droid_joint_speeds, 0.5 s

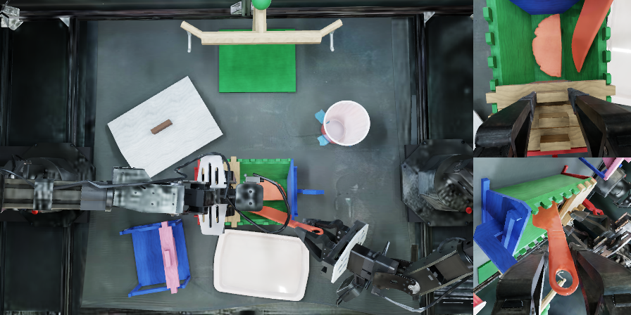R joints 42 -8 49 -78 53 -8, -89 -117 145, 34 79 -52, -41 62 67, 21. L joints -3 4 20 2 38 -5, -17 27 109, 0 -43 -90, -100 0 0, 33. Camera 5 0 900, 7 2 -100, -1 -100 -2

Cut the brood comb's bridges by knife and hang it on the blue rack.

[-0.07, 0.05, -0.03, -0.06, -0.07, 0.01, 1.00, 0.00, 0.00, 0.00, 0.00, 0.00, 0.00, 1.00]
